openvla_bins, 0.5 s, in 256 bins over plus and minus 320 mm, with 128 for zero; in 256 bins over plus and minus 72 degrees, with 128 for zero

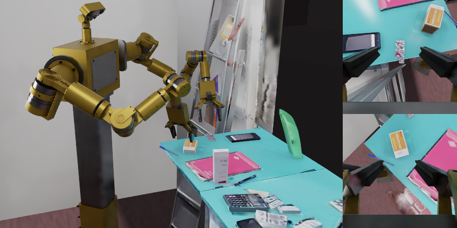R 55 114 1888, 16 68 72, 90 20 -38, 76. L 207 45 2158, 8 97 -23, -99 5 -14, 91. Camera 860, 0 -94 -34

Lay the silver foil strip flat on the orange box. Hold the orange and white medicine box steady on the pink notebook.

141 128 161 132 109 112 216 129 136 126 127 130 128 255
